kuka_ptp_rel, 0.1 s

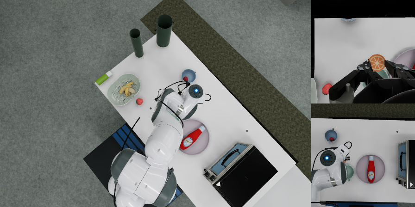R joints 39 13 -20 -132 6 142 8, 492 162 142, -3 -1 -100, 12 -99 1, 43. Camera 261 168 1299, 8 10 -99, 77 -63 0

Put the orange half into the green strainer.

PTP_REL {A1 1.03, A2 -0.79, A3 0.56, A4 -1.03, A5 -0.46, A6 0.37, A7 1.61}
GRIP(3.2)
